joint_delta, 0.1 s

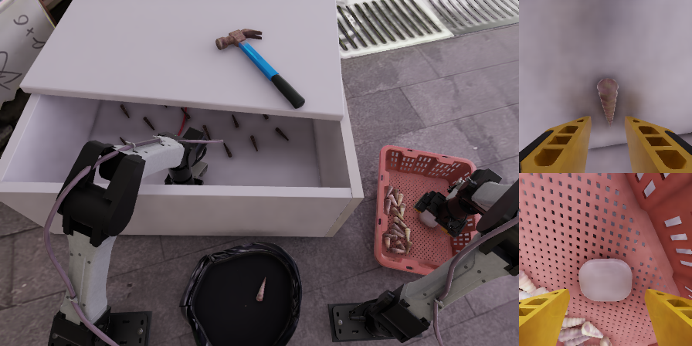R joints -45 122 63 -23 1 1, 267 -574 63, 11 -11 -99, -71 -70 0, 76. L joints -24 133 84 -49 3 -4, 337 153 64, -15 2 -99, -34 -94 3, 33. Camera 13 12 926, 43 -8 -90, -4 -100 7

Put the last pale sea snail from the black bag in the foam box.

R533436502448473503501 L492410564408512464501
